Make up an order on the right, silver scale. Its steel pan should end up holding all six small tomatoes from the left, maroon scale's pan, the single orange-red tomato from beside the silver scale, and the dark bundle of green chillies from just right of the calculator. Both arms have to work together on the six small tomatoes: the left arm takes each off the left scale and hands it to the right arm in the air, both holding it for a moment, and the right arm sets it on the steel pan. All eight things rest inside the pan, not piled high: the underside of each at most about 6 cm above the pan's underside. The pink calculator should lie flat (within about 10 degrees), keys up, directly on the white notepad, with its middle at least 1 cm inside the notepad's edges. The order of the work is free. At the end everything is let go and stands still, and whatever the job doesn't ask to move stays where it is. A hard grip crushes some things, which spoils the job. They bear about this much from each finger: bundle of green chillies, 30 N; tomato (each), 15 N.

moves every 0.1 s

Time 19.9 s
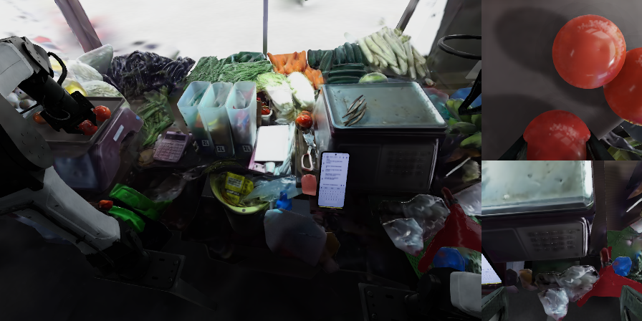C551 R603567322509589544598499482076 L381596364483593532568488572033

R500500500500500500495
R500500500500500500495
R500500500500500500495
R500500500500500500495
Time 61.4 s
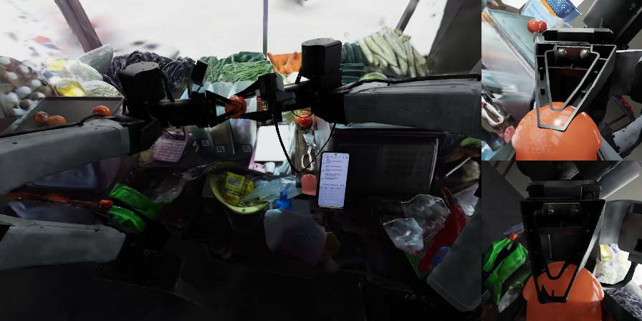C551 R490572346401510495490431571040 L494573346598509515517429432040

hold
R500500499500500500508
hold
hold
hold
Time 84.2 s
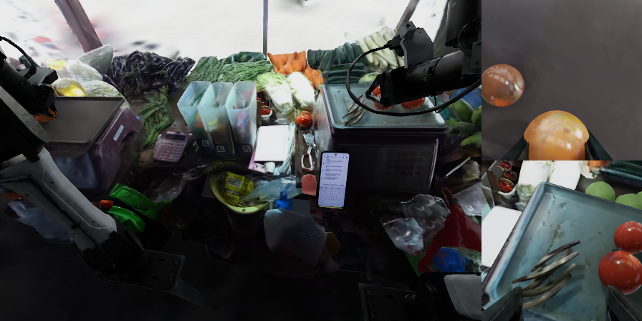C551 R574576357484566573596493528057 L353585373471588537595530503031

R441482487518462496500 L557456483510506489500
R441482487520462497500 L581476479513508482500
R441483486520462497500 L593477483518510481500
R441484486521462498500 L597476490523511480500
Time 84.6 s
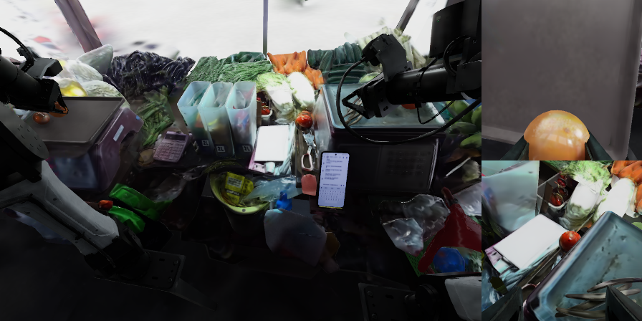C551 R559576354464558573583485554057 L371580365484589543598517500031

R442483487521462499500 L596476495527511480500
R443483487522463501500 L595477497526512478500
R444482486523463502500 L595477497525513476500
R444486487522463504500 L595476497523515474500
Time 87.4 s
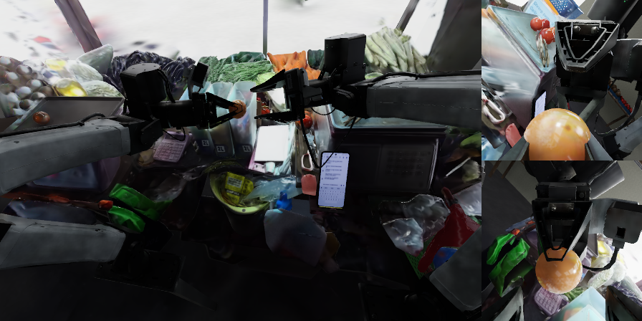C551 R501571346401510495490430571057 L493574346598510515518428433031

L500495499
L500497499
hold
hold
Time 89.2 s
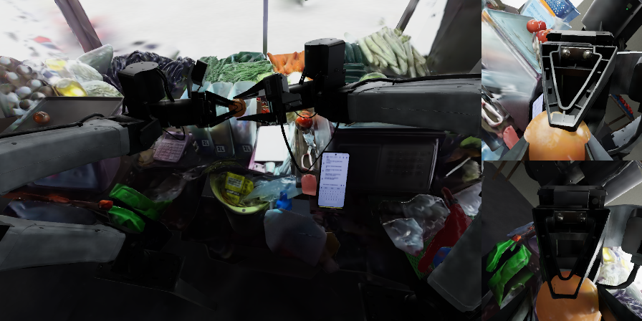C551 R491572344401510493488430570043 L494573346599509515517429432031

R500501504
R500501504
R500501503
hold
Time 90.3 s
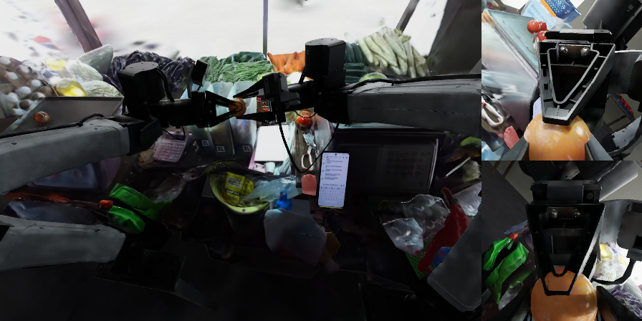C551 R491572346401510495490430571043 L494573346598509515517429432031

R500501499500500500495
R500500499500500500495
R500499500500500500495
R500499500500500500495
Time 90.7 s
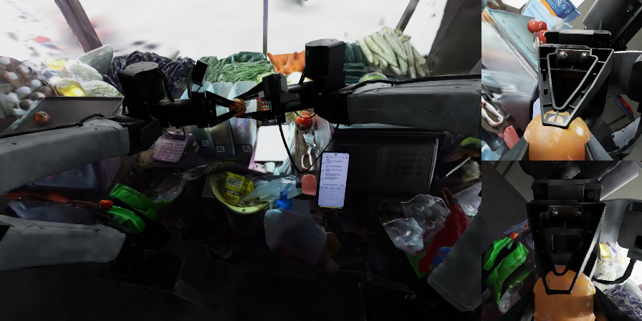C551 R491572346401510495490430571034 L494573346598509515517429432031

R500499499500499500495
R500499499500499500495
hold
hold
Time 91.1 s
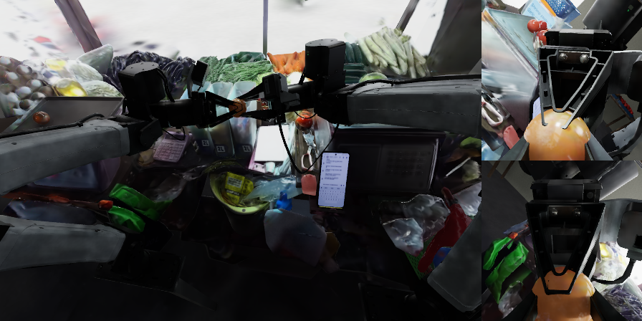C551 R491572346401510495490430571031 L494573346598509515517429432031

hold
hold
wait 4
L500499501501500500524
L500499501501500500524
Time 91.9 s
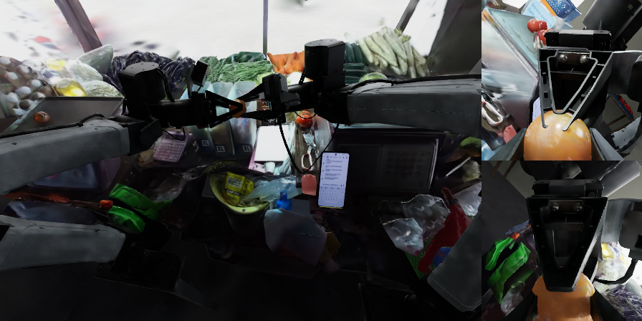C551 R491573345401510495489431572031 L494573346598509515517429432047

L500499501501500500514
R500498502
R500498502
R500498502
R508497503 L489499499
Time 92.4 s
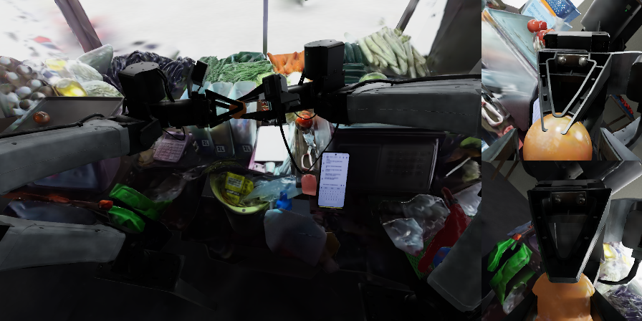C551 R491573345401510494488432572031 L494573346598509515517429432054

R516496503 L479498497
R534495503500503500500 L457497494499499501500
R550494504498506499500 L441499491497497503500
R562493503491518496500 L432505496493489507495
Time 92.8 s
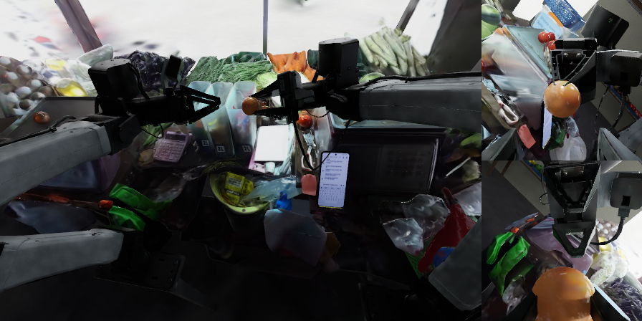C551 R501573348401511499492432573031 L478570348597509524524432431053

R564491500485527494500 L433510501489483509495
R560492500480534493500 L429511510485473513495
R557496506476539492500 L424514517482465515495
R557504511472543491500 L418517520480459517495
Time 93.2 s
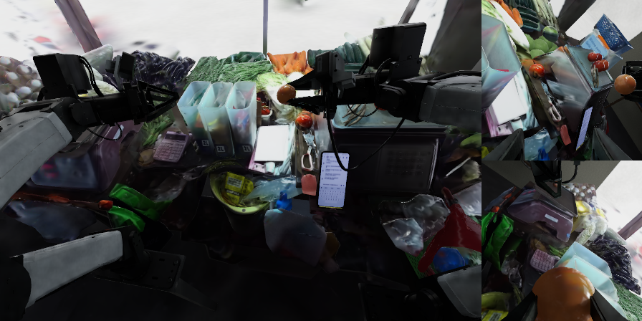C551 R520567348405518528513442581031 L453569354582523553553432449046

R559511513469545491500 L415521522479456518495
R563516512468546492500 L412521521479456519495
R566518510467547493500 L409521521478456519495
R571517508468548494500 L405521520477458518495
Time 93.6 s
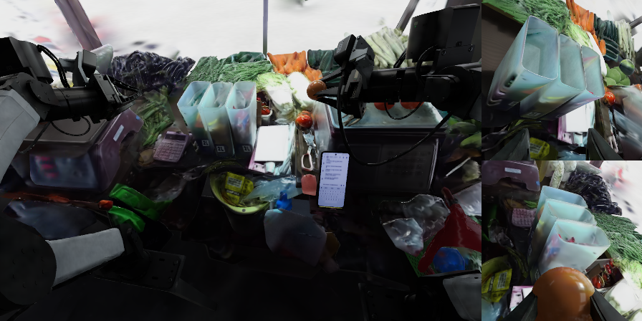C551 R535568351422533554540460583031 L429571362550543576577439484040

R574513506470548496500 L402520517476459518495
R578510502473549497500 L401519513476462518495
R581511499474549499500 L401518509475464518500
R583512496475549501500 L401516505475465518500
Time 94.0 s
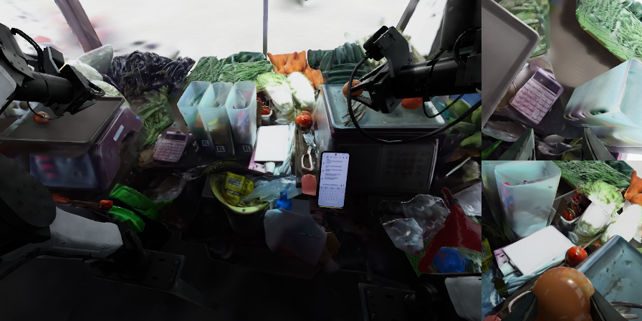C551 R560572354457556571577481561031 L395574371504566575585458532033

R585513494477548503500 L401515503475466517500
R582514492479546505500 L402515501475466517500
R577516492480543506500 L402515499475466517500
R567517492482538505500 L413518497477470514500
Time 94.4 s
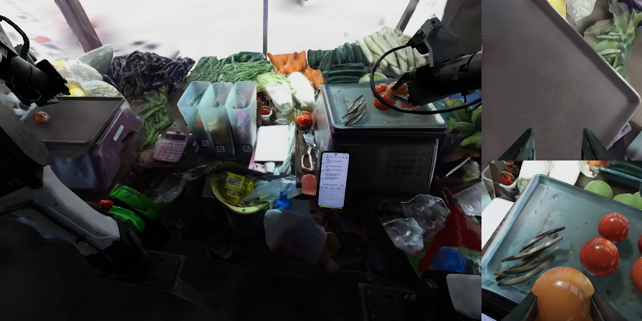C551 R582574353483567572595492530031 L369576377474576560577480560033

R560514491484534505500 L422520495480473512500
R549510491488529504500 L440524493485480507500
R543507491490525503500 L454527494489486504500
R533505492492520502500 L466527496493491501500
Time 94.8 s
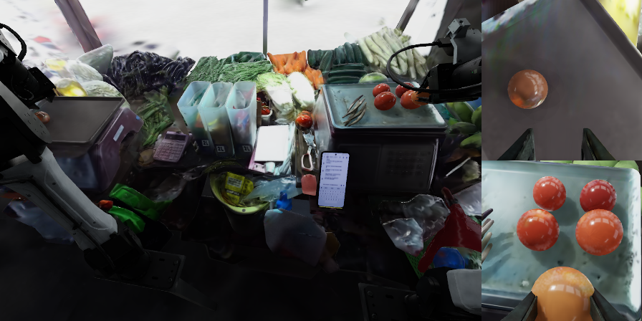C551 R599578352501577563600499500031 L347583378455580540564498577033

R528504493494517501500 L472525500496494501500
R519503494496512500500 L481516501498496501500
R513501495497509500500 L488508500499497501500
R508499496499506499500 L492504498
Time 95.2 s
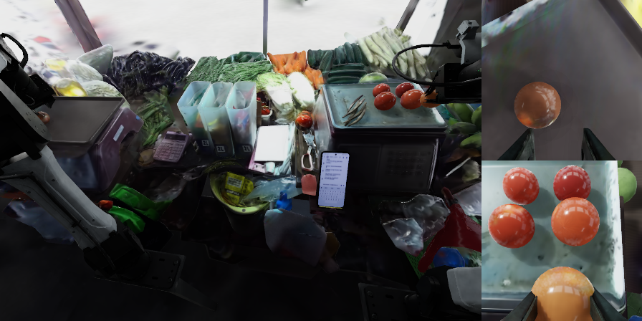C551 R603579351505580559600501491031 L343587379454580538562499578033

R507498497500505499500 L494504497498498500500
R507498497500504499500 L494505497498498500500
R507498497500504499500 L495505497498498500500
R506498497500503499500 L497505497
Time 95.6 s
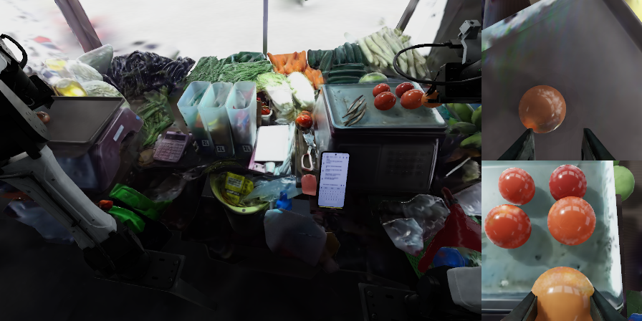C551 R604579351506581559599501489031 L342588379453580537561500579033

R504498498 L499503498
R502498499
R500497499
R500497499
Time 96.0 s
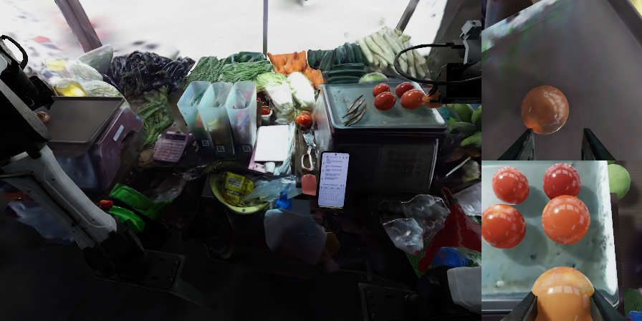C551 R605580350507581559599500487031 L341588379452580536561501579033

R500497499
R500497499
R499497500
R499497500
R499498500
R499498500
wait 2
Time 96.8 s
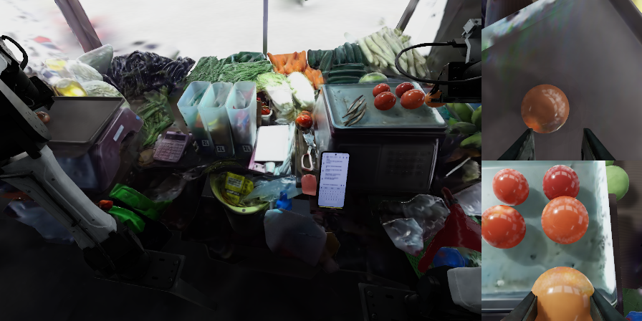C551 R605579350508580559599500487031 L341588379453580536561501579033

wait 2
R500511505 L496507503
R501521509 L491514506
R502532513 L488520509
R502539515 L486521511
R502536516 L489515510501500501495
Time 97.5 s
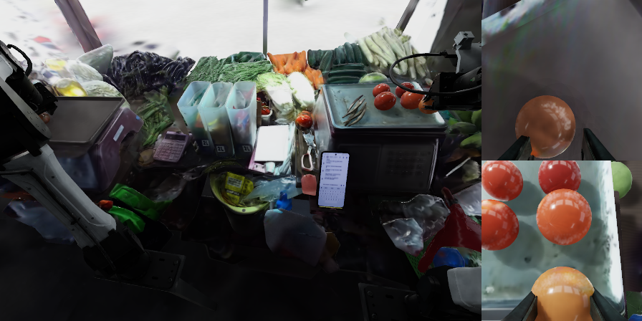C551 R606585352508580559599500487031 L338595380453582534560501580032

R503532517 L492509509502501501495
R502526514 L495503506502501501495
R500521511 L497500505502501501495
R499517508 L498500504502501501495
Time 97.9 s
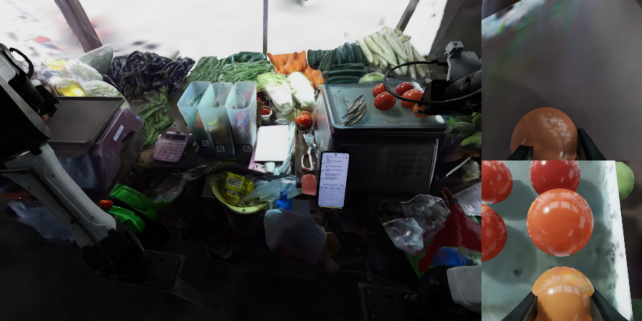C551 R607590355508579560599500486031 L337596381453581534560501580024

R499515506 L499500504
R498516504 L499500504
R498517503 L500501503
R498517503497500501500 L500501503
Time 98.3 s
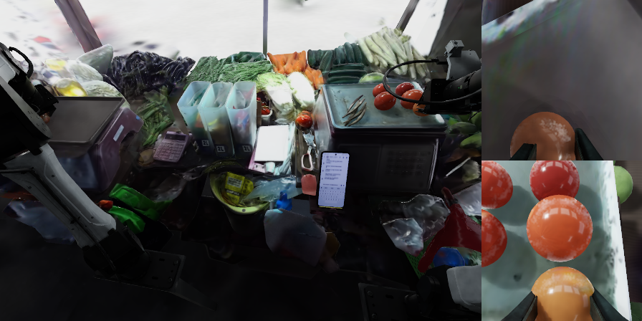C551 R607589355509579561599500486031 L336596381452581535560501580023

R498517502497500501500 L501502502
R498514502 L501503501
R499508501 L501503500
L501502500
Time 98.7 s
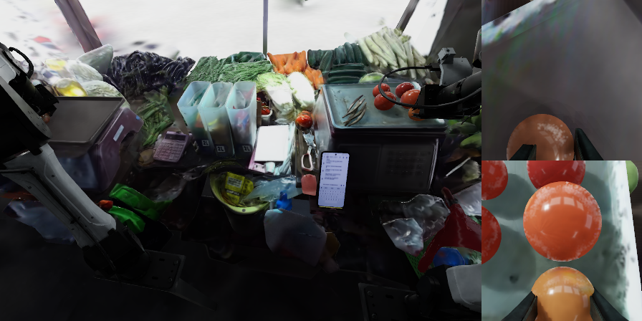C551 R606593356508580559599500486031 L336596382452580536560500580023

hold
hold
R500501499500500500519 L501501500499500500495
R500501499499500500519 L501501500499500500495
